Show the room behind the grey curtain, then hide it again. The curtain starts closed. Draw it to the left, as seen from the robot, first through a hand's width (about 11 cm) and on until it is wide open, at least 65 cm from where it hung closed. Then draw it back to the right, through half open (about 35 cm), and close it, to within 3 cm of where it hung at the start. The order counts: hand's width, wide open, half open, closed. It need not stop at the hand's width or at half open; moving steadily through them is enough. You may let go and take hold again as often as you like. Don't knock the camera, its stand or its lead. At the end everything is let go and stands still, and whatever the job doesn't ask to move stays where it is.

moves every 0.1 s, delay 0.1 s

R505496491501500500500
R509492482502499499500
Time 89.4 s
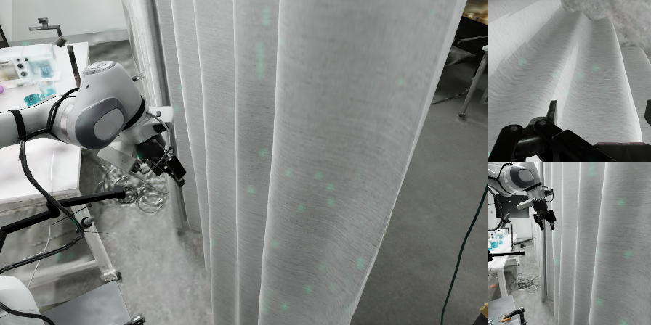C539 R455656421526596511424513563086e371587314

R515487469503498499500
R519483459504498498500
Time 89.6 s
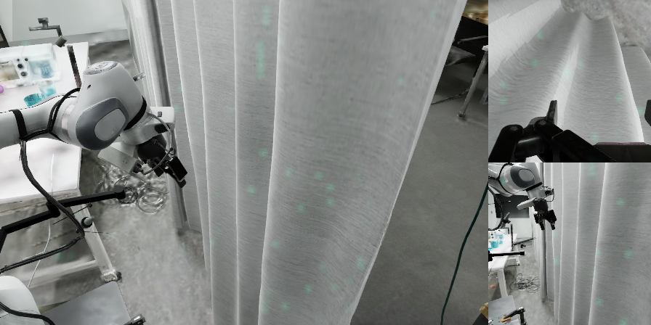C539 R457655419526596512423513563086e371588313

R516482457504498498500
R514482454504497497500
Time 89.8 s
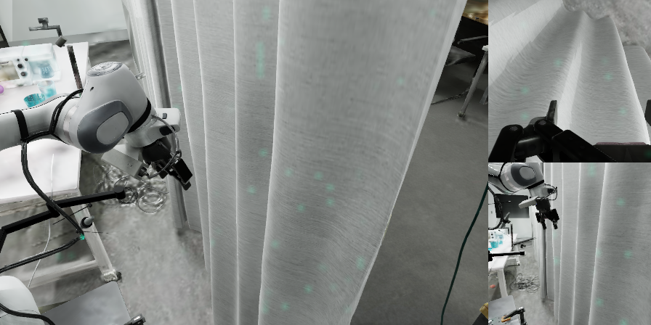C539 R461653414526596514423512563086e369588310

R513482453504497497500
R514482451505497497500
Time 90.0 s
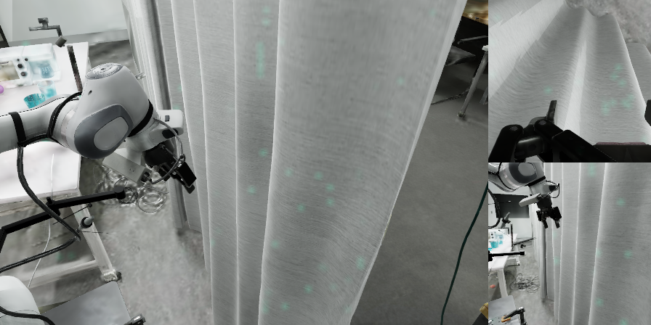C539 R464651409527595516423512562086e367590307

R510486459504498498500
R511487458504498498500
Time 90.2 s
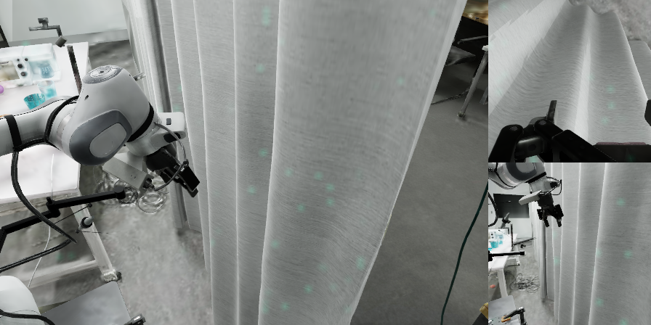C539 R467648403527594518422511562086e365591304

R511487457503497498500
R514486453504497498500
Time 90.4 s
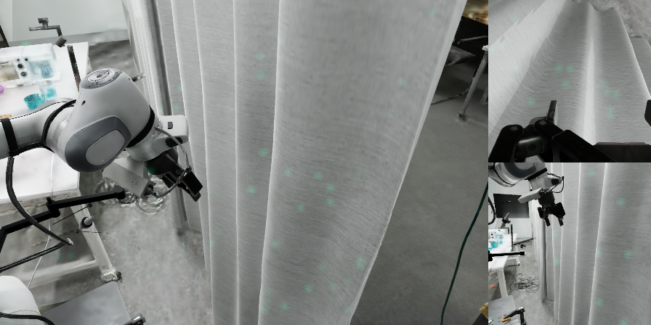C539 R469647398528594520422510562086e364593302

R511488460503497498500
R512488459503497498500
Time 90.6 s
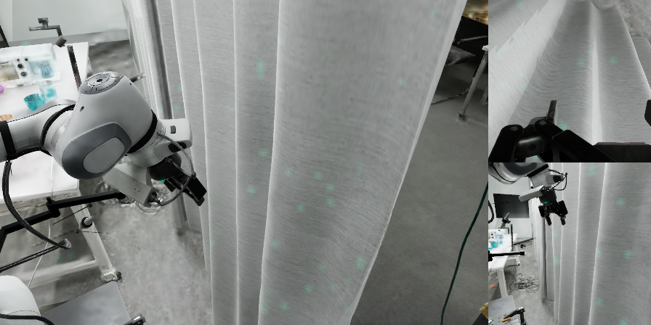C539 R472645392528593522421509561086e363594300

R512488458503497497500
R515487453503497497500
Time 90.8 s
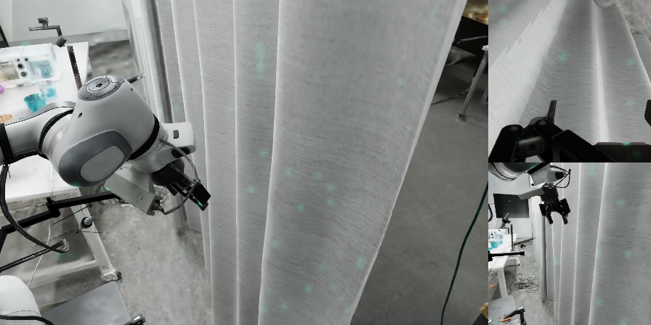C539 R474643388528593524421508560086e362595298

R512489460502498497500
R512489458503498497500
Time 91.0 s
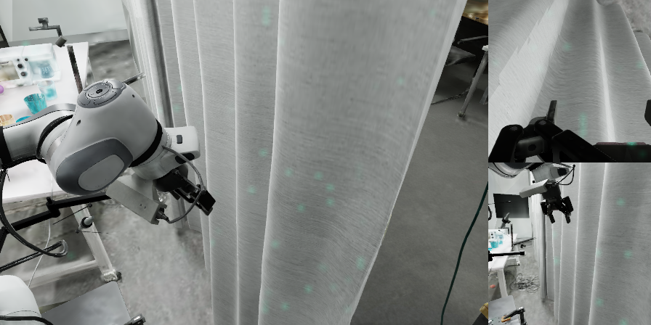C539 R478641382528592527420507560086e361596296

R513489458503497497500
R515488454503497497500
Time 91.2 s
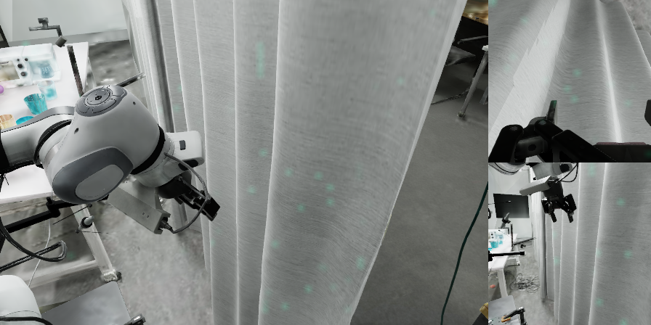C539 R480640378529591528420507560086e360597295

R511490461502497497500
R512489460502497497500
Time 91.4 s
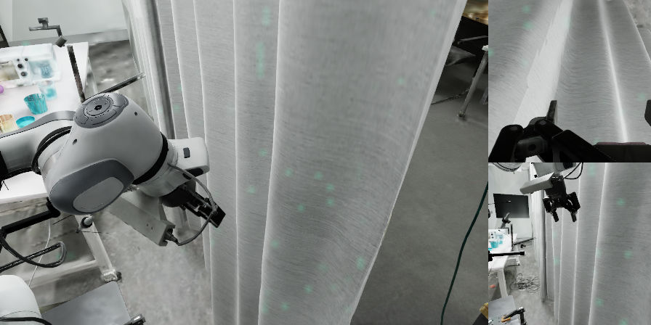C539 R484639371529590531419506559086e359598293

R514487459502497497500
R517485455503497497500
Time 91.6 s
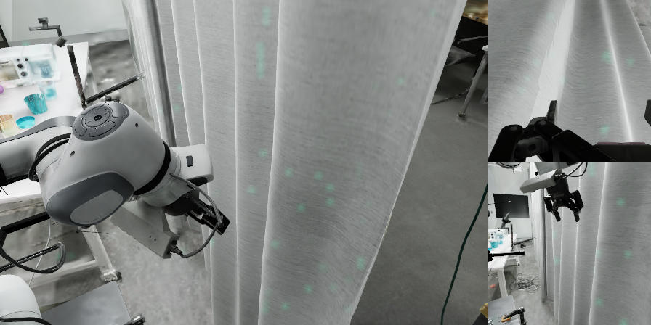C539 R485638367530590532419506558086e359599292

R514486462503497497500
R515486461503497497500
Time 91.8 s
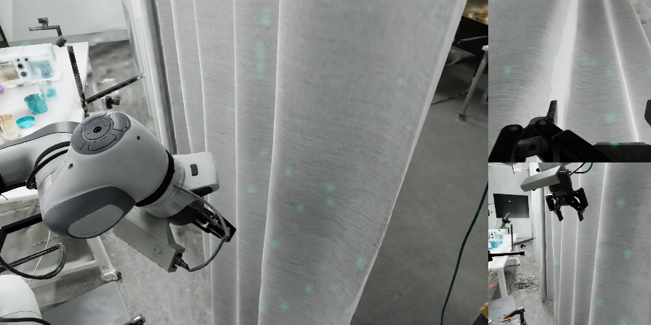C539 R489637361530589535419505558086e359599291

R516486461503497497500
R519485457503497497500
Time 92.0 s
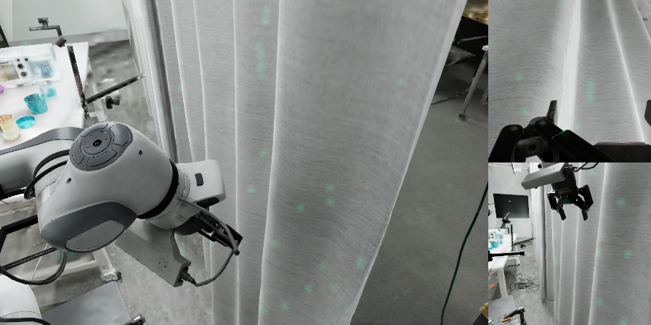C539 R491635357531588537418505557086e360599290

R515487464502497498500
R517487464502497498500
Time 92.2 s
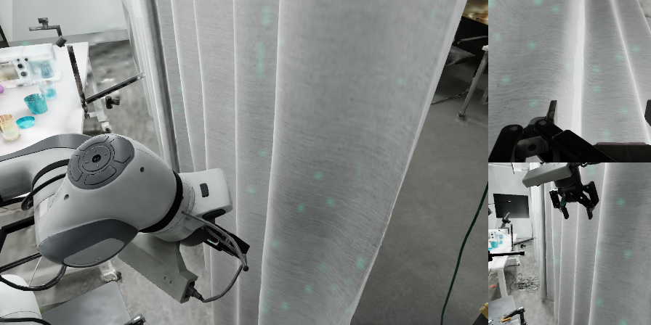C539 R494634351532586539418504557086e360600289

R520487464502496498500
R524487462503496498500
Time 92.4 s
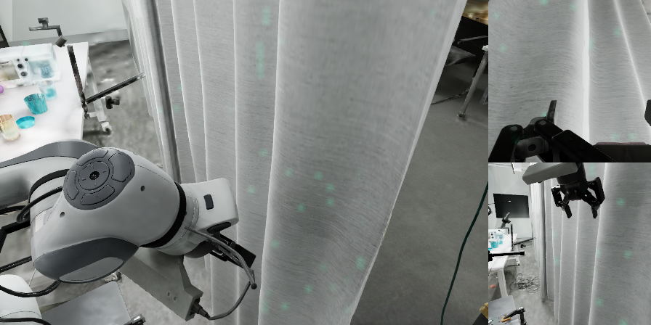C539 R497633346532585541417504556086e361600288

R521489470502496498500
R524490471503496499500
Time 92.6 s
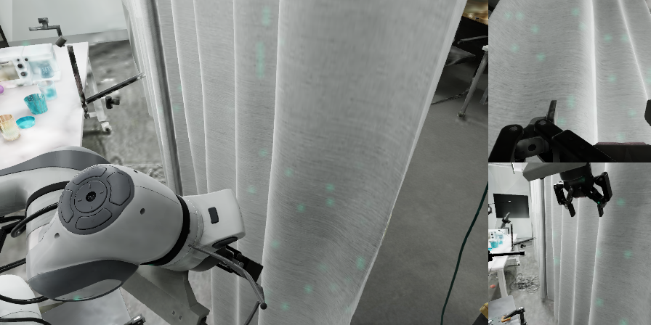C539 R500631340533584544417504555086e362600287

R527490472503495499500
R531489468504495499500
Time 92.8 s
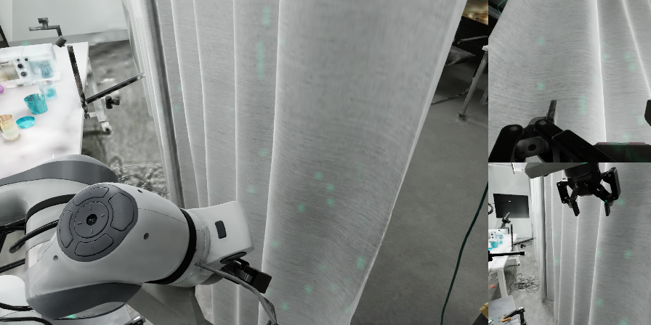C539 R503631336534583545416504555086e364600285

R527490474504496499500
R529489476505495499500
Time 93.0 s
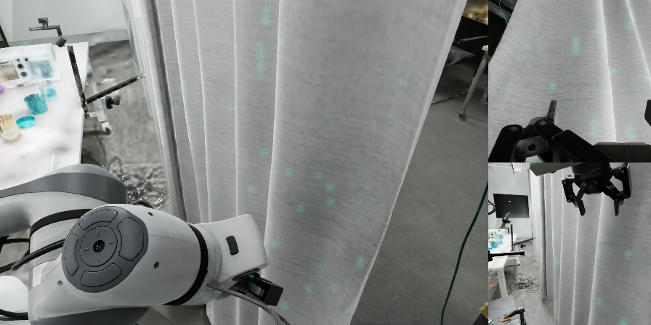C539 R507630330534581547416504554086e367600284

R531488478506495499500
R535487475507494498500
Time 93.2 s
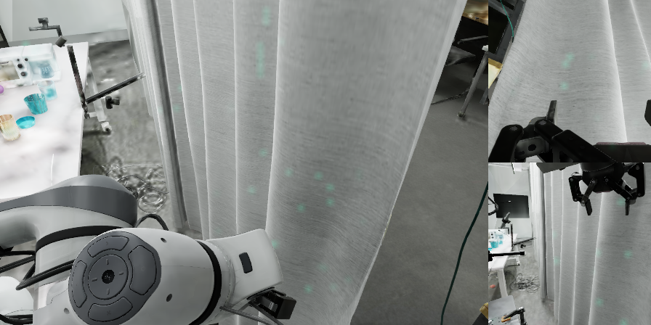C539 R511629326534580550415504553086e370599283

R530488480505495499500
R533489483506495499500
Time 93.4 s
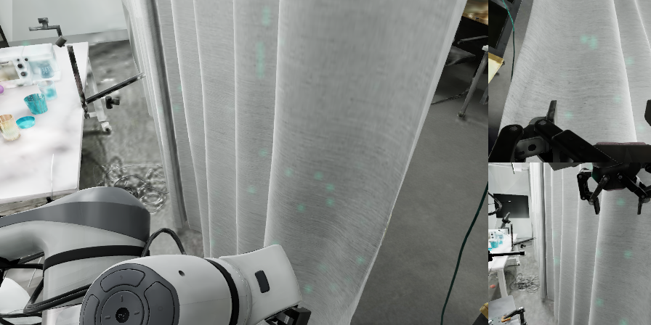C539 R516629322534578553414503551086e374599281

R537488486507495498500
R543488485508494497500
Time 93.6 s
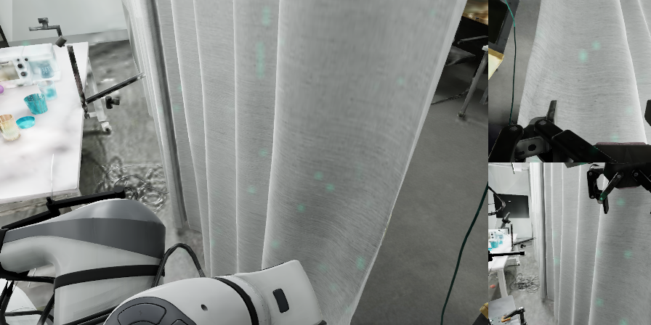C539 R520628319534576556413502550086e379598280

R536490488506495498500
R539490496507494498500
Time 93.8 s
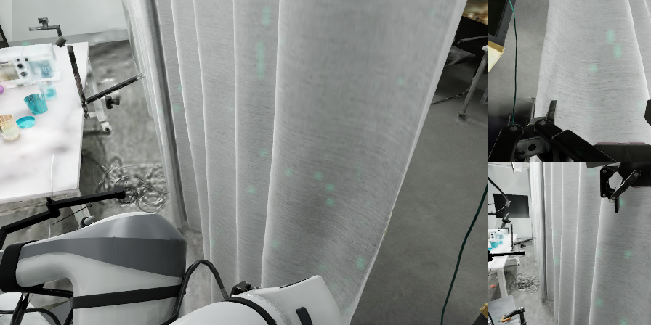C539 R526628317534573560412501548086e384598279

R541489504508494498500
R545489507508494497500
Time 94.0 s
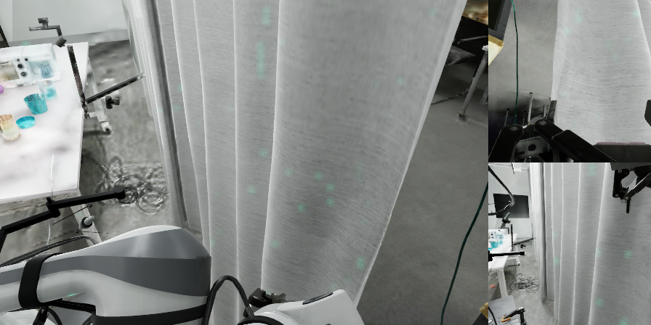C539 R531627316533570563412500547086e390598279

R537490507507495497500
R532490510504496498474
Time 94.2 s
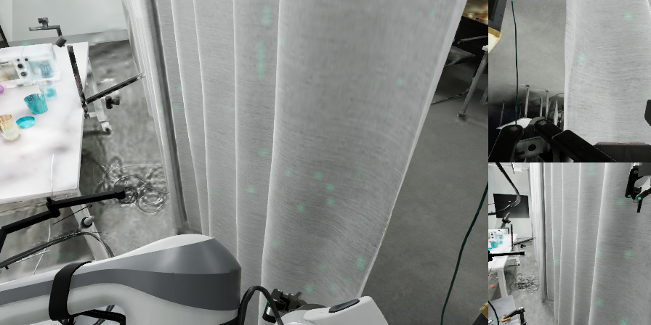C539 R538627317533567566410499545086e396599278

R525489513503497498474
R522490513502498498475
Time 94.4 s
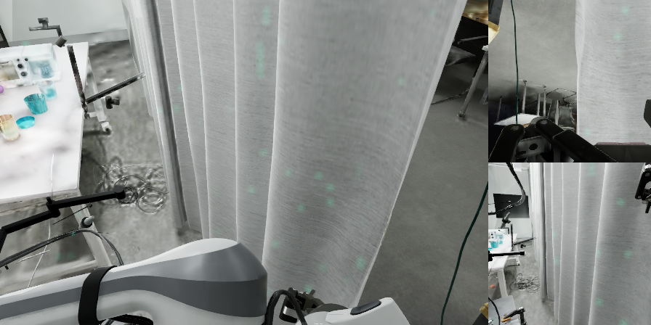C539 R542627319532566568410499543068e400599278

R519491513501498498492
R517492510
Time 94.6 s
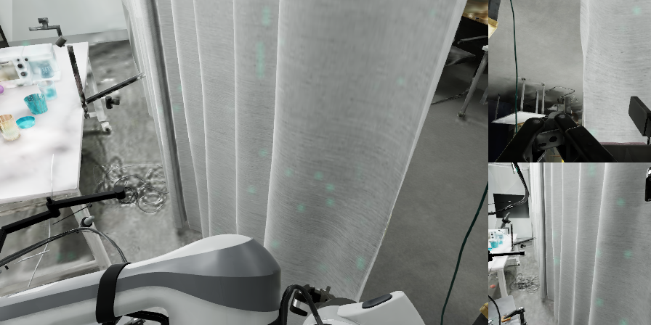C539 R544626321531566569409499542060e403599278

R515493508
R514493507
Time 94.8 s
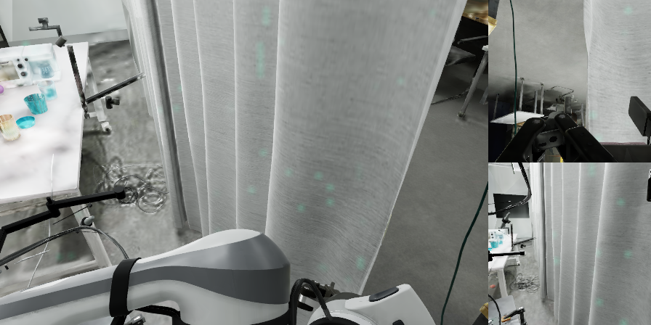C539 R546626323531566569409499542060e405599279

R513493506
R513493507
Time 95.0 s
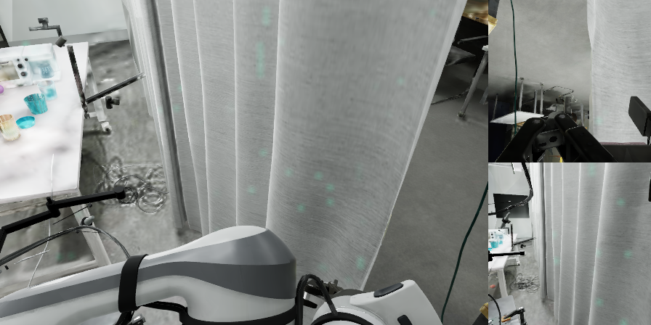C539 R547626323531566569409499542060e406599279

R513493507
R511493506
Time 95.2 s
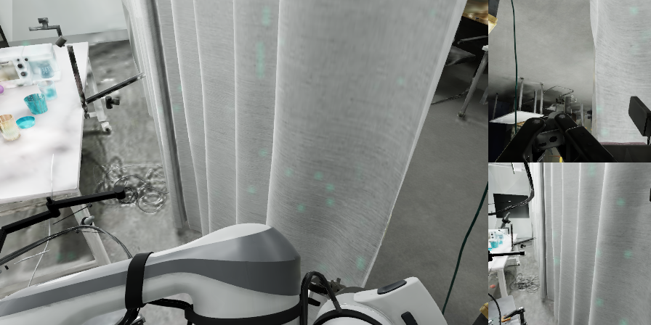C539 R548626324531566569409500542060e408599279

R509493504
R506493502
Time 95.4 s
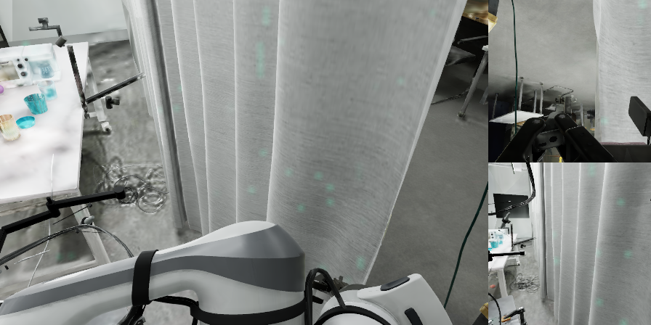C539 R549626325531566569409500541060e408599279

R505493501
R505493500
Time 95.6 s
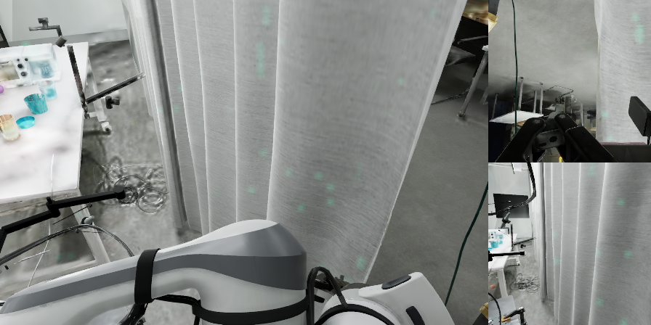C539 R549626325531566569409500541060e409599280

R504494501
R504494501
R504494501
R504494501
R504494501
R504494501
R504494501
R504495501
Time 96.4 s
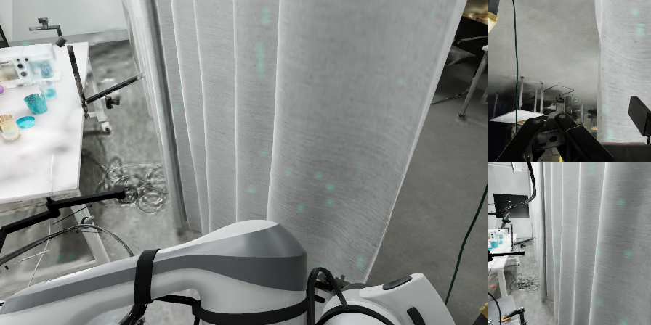C539 R549625325532565569409500542060e409599280

R503497501
R502499501
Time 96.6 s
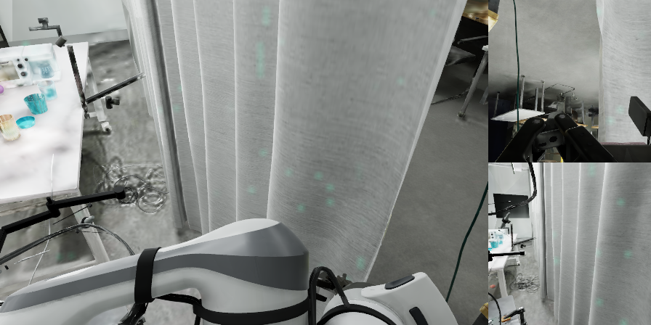C539 R550624325532565569409500542060e409599280

hold
hold
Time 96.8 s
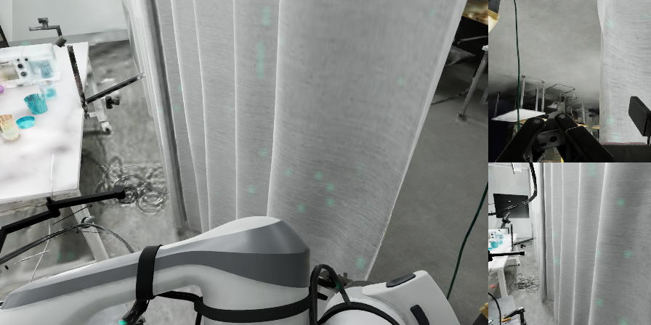C539 R550624325532565569409500542060e409599281

hold
hold
R500500502501499500480
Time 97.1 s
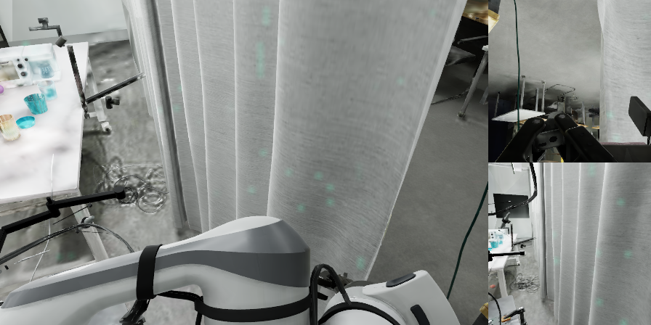C539 R550624325532565569409500542060e409599281

R501500504501499500480
R501500504501500500460
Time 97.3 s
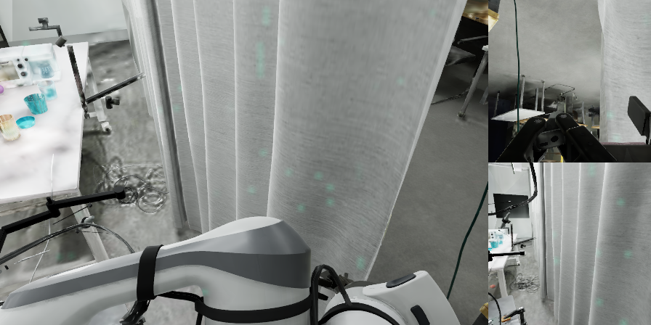C539 R550624325532565569409500542042e410599281

R500499503501500500460
R500499501500500500462
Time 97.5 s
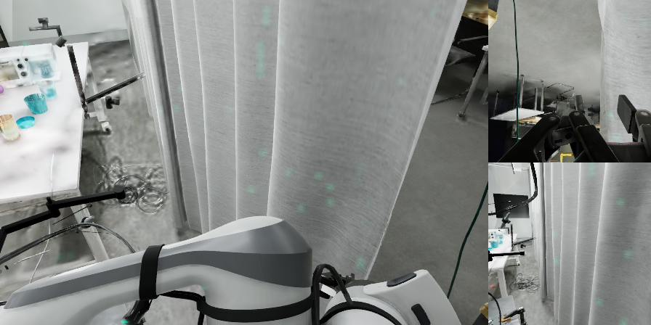C539 R551624326532564570409500542022e410599281

R499500500500500500478
R500500500500500499494
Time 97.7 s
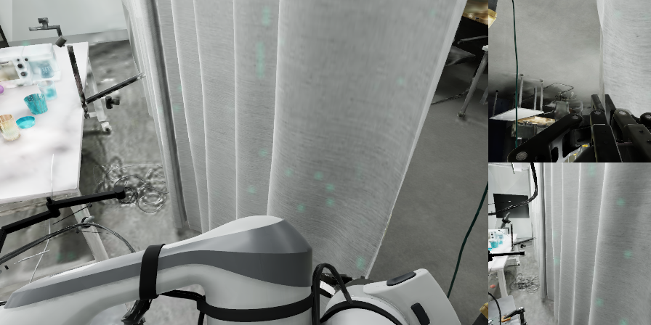C539 R550624326531564570409499541004e410599281

hold
hold
